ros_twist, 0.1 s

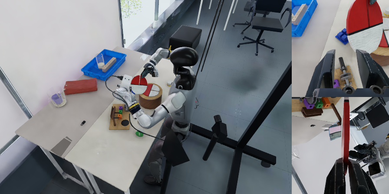R 272 -47 222, 24 90 -38, -78 41 48, 5. L 304 84 234, 22 -86 -46, -97 -15 -19, 26. Camera -102 813 966, 26 -66 -70, -93 -38 1

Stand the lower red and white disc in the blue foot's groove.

right_twist: {linear: {x: 0.029, y: 0.042, z: 0.026}, angular: {x: -0.45, y: -0.37, z: 0.38}}
right_gripper: {position: 0.000}
left_twist: {linear: {x: 0.000, y: 0.000, z: 0.000}, angular: {x: 0.00, y: 0.00, z: 0.00}}
left_gripper: {position: 0.026}
